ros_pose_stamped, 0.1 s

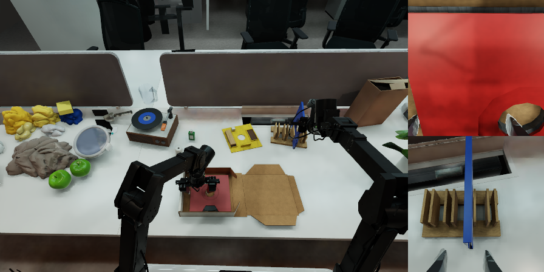R 540 -320 191, 69 -13 -71, -20 -98 -1, 30. L 329 122 21, -1 -1 -100, 2 -100 1, 69. Camera -66 76 819, 66 3 -75, 2 -100 -2
right_pose: {position: {x: 0.5397, y: -0.3200, z: 0.1915}, orientation: {x: 0.920, y: -0.094, z: 0.380, w: 0.034}}
right_gripper: {position: 0.0297}
left_pose: {position: {x: 0.3291, y: 0.1216, z: 0.0213}, orientation: {x: 1.000, y: 0.009, z: -0.003, w: 0.003}}
left_gripper: {position: 0.0686}

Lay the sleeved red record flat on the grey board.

right_pose: {position: {x: 0.5396, y: -0.3200, z: 0.1916}, orientation: {x: 0.920, y: -0.093, z: 0.380, w: 0.034}}
right_gripper: {position: 0.0300}
left_pose: {position: {x: 0.3304, y: 0.1224, z: 0.0217}, orientation: {x: 1.000, y: 0.009, z: -0.001, w: 0.001}}
left_gripper: {position: 0.0764}
